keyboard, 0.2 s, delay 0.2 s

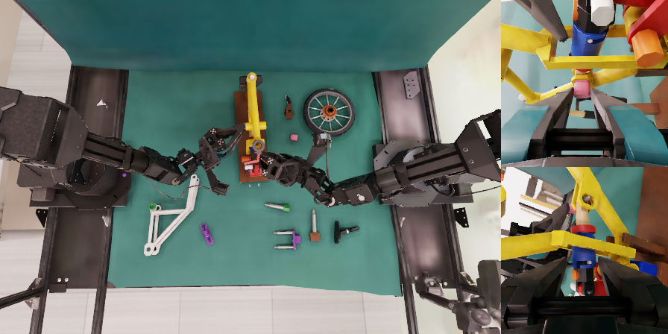R 30 636 176, -78 32 54, 49 84 21, 37. L -12 628 243, 82 -4 57, -1 100 8, 19. Camera 793, 2 97 22, 100 -2 0

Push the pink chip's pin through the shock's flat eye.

R> x1 L> d1 r1 k3 x19
